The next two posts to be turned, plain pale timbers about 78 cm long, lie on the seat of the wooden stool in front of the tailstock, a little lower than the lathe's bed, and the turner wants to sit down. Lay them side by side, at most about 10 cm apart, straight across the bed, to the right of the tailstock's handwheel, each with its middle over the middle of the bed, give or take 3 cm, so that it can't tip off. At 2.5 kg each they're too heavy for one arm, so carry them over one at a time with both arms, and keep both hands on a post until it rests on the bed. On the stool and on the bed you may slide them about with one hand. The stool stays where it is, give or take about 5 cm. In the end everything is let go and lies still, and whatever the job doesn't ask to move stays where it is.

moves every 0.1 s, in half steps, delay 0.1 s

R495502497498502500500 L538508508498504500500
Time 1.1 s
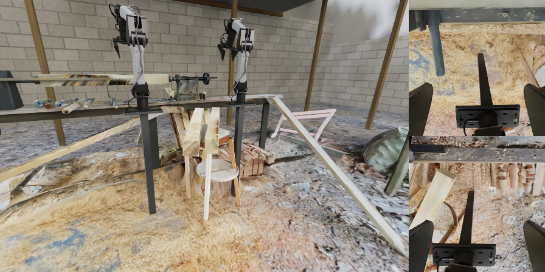C519 R546487659478586546591501542087 L376488586483587546593498538087

R489506492498502498500 L573518515498508500500
R481510485496504499500 L618530518496512501500
R478516477491508497500 L637526511498508502500
R482520472493512497500 L640524503501504504500
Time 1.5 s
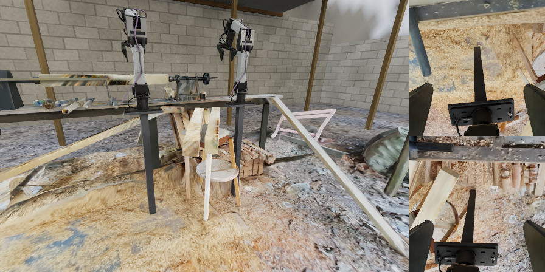C519 R543488658477587544590502543087 L391494589490590543596498527087

R485522466493516495500 L637528497503498504500
R485526458493518495500 L632536488500496502500
R485522456497520496500 L631538484500494502500
R485526452497522496500 L626540475500494502500
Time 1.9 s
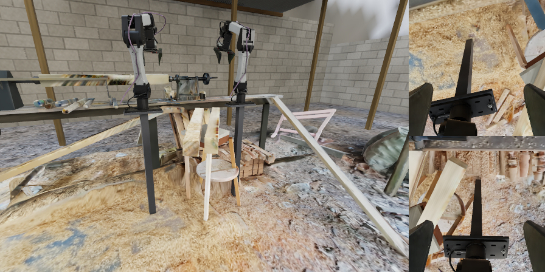C519 R538494653481590538591502541087 L417500588495591540599500514087

R484530450497522496500 L625542469498494502500
R482534450497524496500 L619548458498496500500
R482538450497526496500 L618552452496496501500
R482536450497526496500 L614558440492496501500
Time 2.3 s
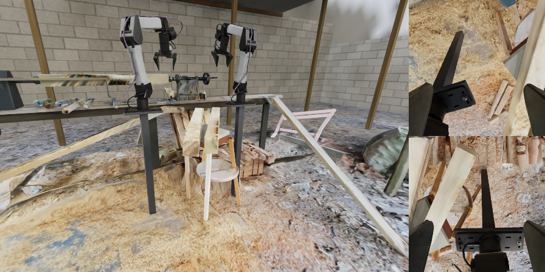C519 R534500644484592535593502536087 L441508581498593537600500505087

R483536452497526496500 L613556432492496501500
R482538448500528498500 L608556423492496501500
R481544444500528498500 L604556415492496501500
R480550434498530498500 L600560410490496503500
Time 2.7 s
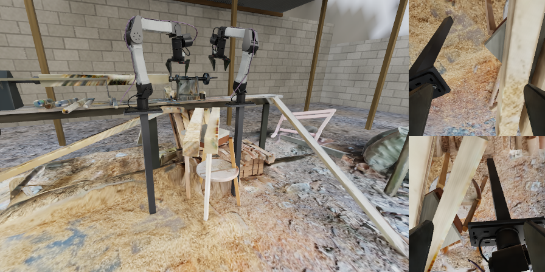C519 R528508634489594531595501530087 L461517568501595531600500496087

R477554431498532498500 L595562407490496503500
R474566421498534498500 L588566402490494503500
R471574415498536498500 L583570394488494502500
R472582409498538498500 L578578391484492502500
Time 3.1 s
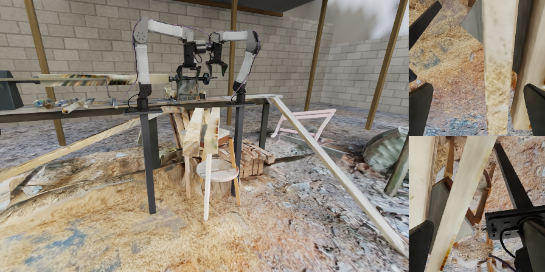C519 R523519620493596527597500524087 L478527552502597526599501490087

R470586410498542500500 L574582386480492501500
R476588413498542502500 L571588384478492501500
R479590416498542502500 L569590382476492502500
R486594421496538503500 L567594381478492501495
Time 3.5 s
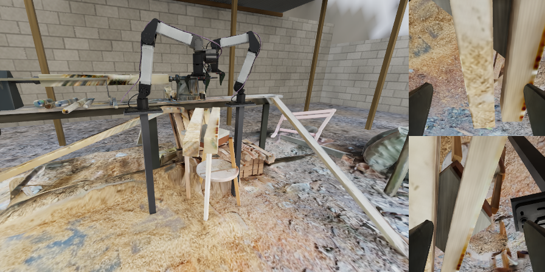C519 R518534603497597523599500514087 L491540534501598518599501487087

R490596425496536503500 L564594377480492503495
R494600424494532503500 L560592374484492502500
R496602420492530503500 L557588372488492502500
R499604417490528503500 L560578374491490497500
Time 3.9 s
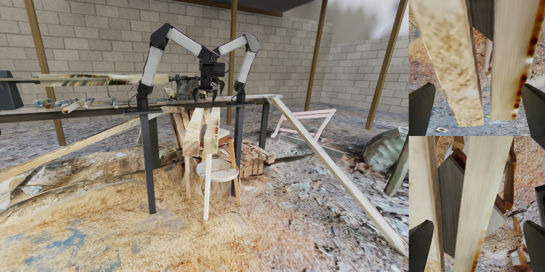C519 R517550590500598522600499504087 L500557515498599510599503485083

R501606417488528504500 L562570373495490495500
R503592429488524504500 L550556391495488495500
R503578439488522504500 L539548409497488496500
R498544462493518505500 L522526448498488500500
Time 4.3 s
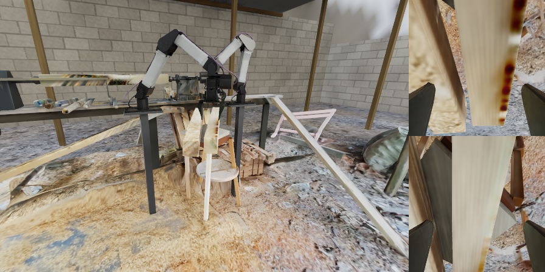C519 R519567577501598518600499498087 L507569496500600508599501485083

R499520480494514503500 L514510474498490500500
R501506494498512500500 L507498491498492502500
R512504500499508494500 L501496494499494504500
R519504503501506492500 L499496496499494504500
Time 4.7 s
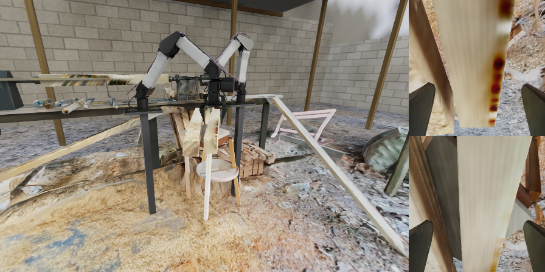C519 R516570573497599514600504493087 L510572492501600508599499487083

R523504503500504490500 L497498496501494504500
R523504505502504490500 L492502499501496506500
R523504505502502490500 L488504500501498508500
R521502505503500491500 L486502500501500508500
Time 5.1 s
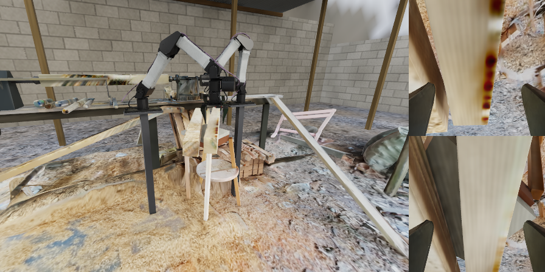C519 R516570573497599514599504490087 L512571491503600507599498490083

R517502504501500494500 L486502500501500506500
R510500502 L490500502
R504498501 L494500499
L496498499
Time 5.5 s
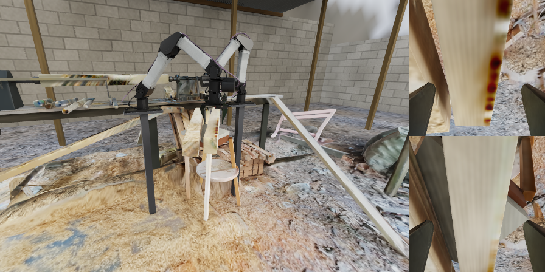C519 R519571574501599515599501490087 L510572491500600508600501490083

hold
hold
hold
R496498499
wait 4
R494520499 L500514500
R490540500499502504500 L500528500500502498500
R490552500 L498542500
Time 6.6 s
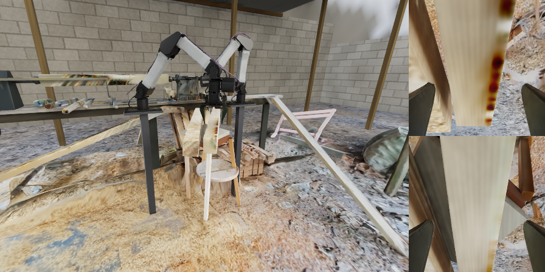C519 R519571574501599515599500490087 L510572491499600508600501490083

R490554498 L498554500
R481548495497500509500 L498562500
R477532493497500509500 L502548500
R479520495497500509500 L506534499
